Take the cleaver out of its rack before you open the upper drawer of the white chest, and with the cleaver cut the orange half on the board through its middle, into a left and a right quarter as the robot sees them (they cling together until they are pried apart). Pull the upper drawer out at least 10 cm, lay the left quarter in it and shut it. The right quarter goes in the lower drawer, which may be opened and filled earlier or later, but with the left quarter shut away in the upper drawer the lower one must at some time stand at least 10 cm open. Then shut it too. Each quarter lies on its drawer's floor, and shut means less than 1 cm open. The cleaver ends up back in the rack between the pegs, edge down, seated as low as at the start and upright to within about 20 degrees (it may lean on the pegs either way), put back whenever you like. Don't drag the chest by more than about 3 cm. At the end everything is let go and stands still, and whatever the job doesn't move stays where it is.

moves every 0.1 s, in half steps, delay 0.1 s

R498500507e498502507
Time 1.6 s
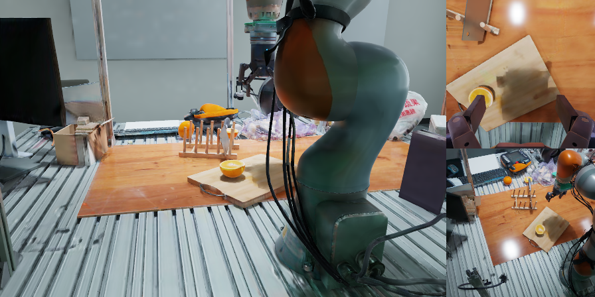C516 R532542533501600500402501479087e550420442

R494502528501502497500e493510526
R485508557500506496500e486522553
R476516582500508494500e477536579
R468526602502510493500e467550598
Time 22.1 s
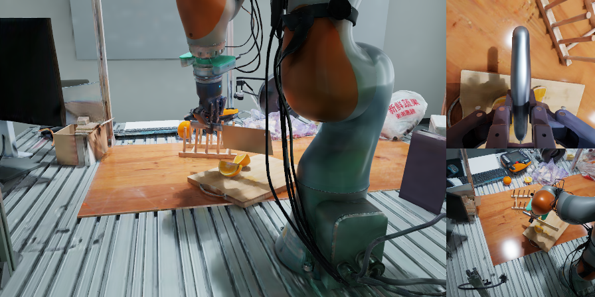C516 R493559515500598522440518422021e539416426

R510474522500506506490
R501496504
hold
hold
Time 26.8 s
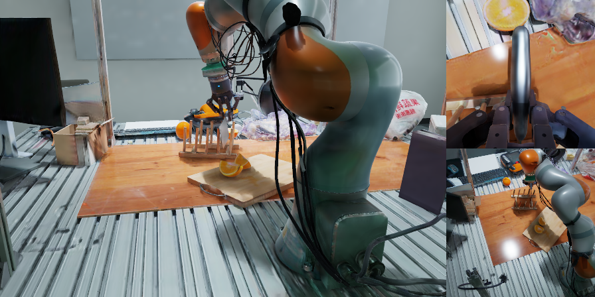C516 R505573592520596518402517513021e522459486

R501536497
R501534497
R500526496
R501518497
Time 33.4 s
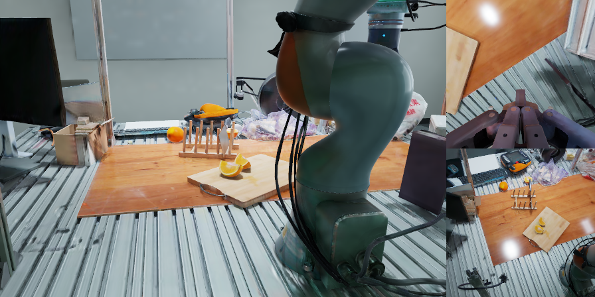C516 R606530478500600499408500539000e549414403

R528480466502506499500e485502489
R506494493
hold
hold
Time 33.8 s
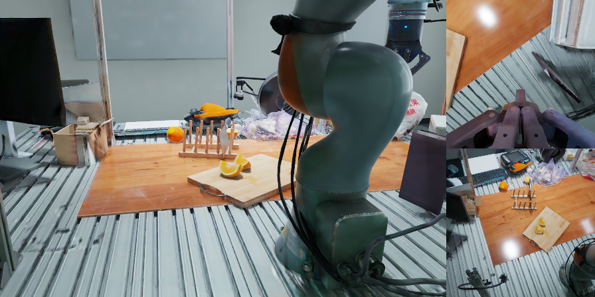C516 R610528474500600500409500541000e547414401

hold
R500504500498502501500e504500505
R510516498490504497500e517498517
R523534493482506492500e533496537
R531552497476506488500e546498558
R539562500472506483500e555500576
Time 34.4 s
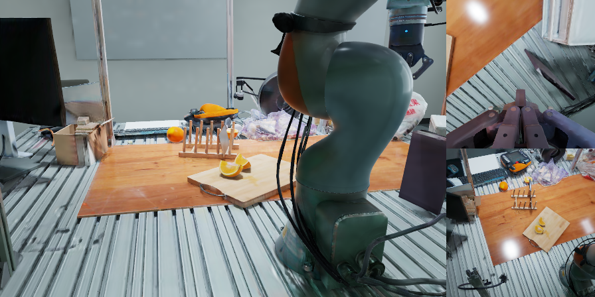C516 R614532473505600492411508545000e551414405

R544570509468506478500e560506595
R548574518468504472500e557514611
R548576531468498467500e551522622
R547574544473494463500e540530628
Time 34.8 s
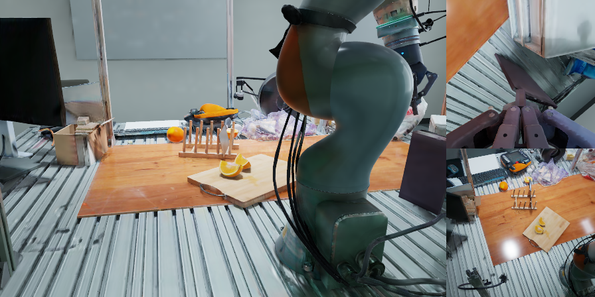C516 R626543474524593471419536547000e560415422

R540572560479490463500e528538629
R530568568484486463500e515544625
R522564573487484466500e504548618
R511560573491484471500e495548605
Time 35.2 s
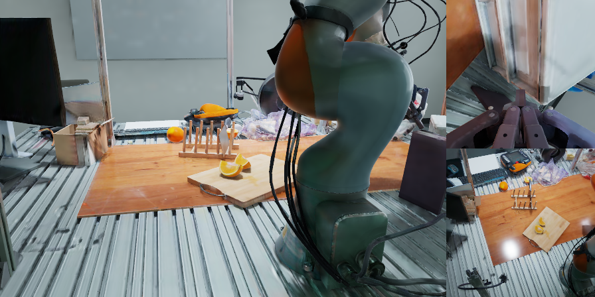C516 R637556487553576462433565537000e565423447

R503552565495484476500e490544585
R498542550497486482500e490534564
R495528532498492490500e492522540
R495516515e496510519
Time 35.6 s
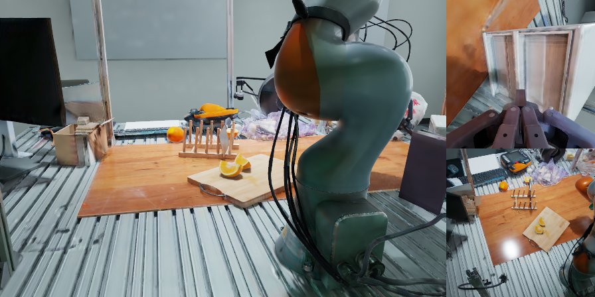C516 R638563497566567466440574531000e564429460

R500504504
hold
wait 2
R510506498
R520510497
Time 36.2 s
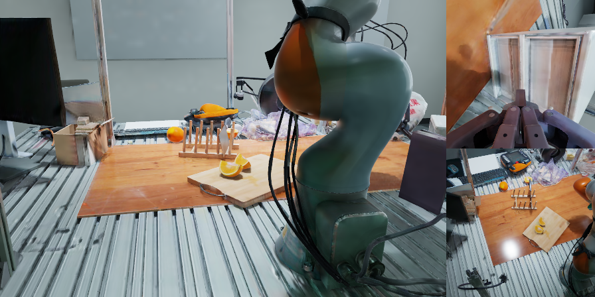C516 R638564498567567467440574530000e564430462

R524512491
R524510489
R521510488
R519510488
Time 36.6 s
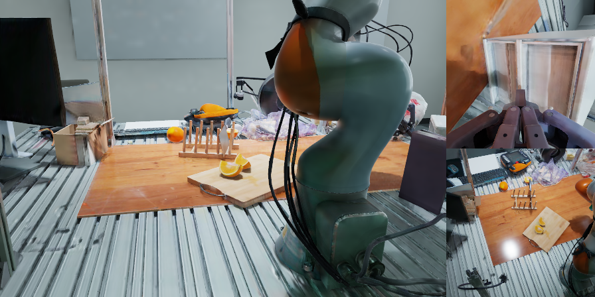C516 R642566497567567467440574530000e565431462

R517510489
R514508492
R512506493
R512506493
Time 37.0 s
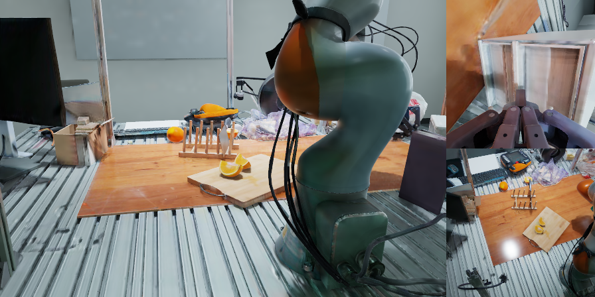C516 R645567496567567467440574530000e566432463

R512504493
R510504494
R510504494
R510506494
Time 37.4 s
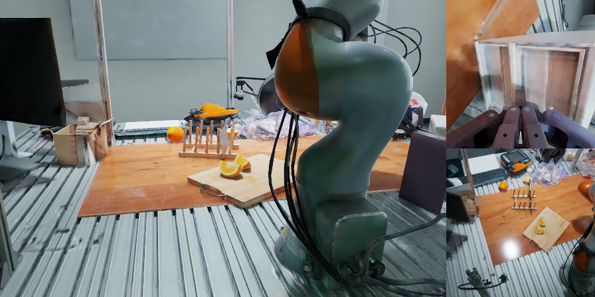C516 R647568496567567467440574530000e567432463

R508504493
R506504493
R507504495
R507504495
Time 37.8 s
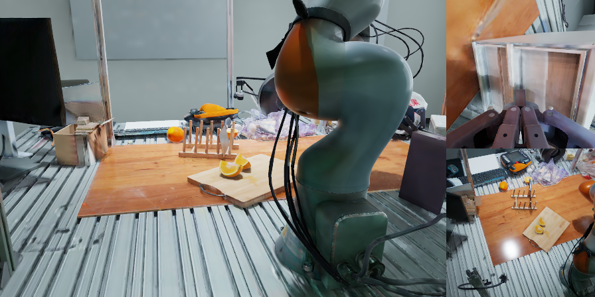C516 R648568495567567467440574530000e568432463

R507502495
R505502496
R506502493
R506502493
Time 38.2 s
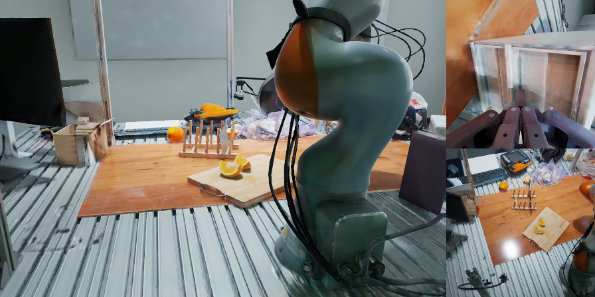C516 R649568495567567467440574530000e568432463

R506502493
R505500496
R507500495
R507502495
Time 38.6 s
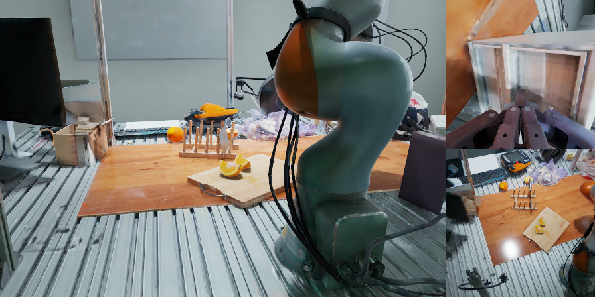C516 R650569494567567467440574530000e568432463

R506502493
R506502493
R505500496
hold
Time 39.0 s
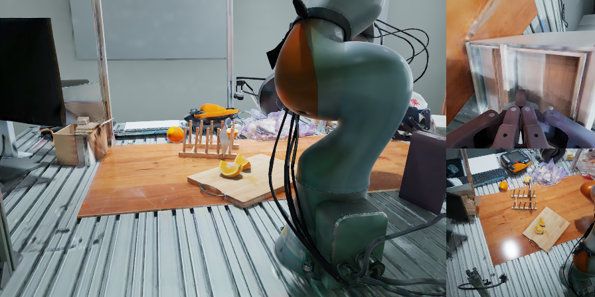C516 R651569494567567467440574530000e569432463

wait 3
R499502498
R500504500
R498506501
R498506501
R498506501
R498506501
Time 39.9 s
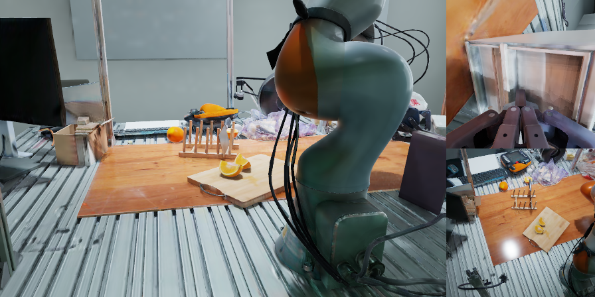C516 R651570494566567466440574530000e569433464

R498506501
R498506501
R498508501
R498508501
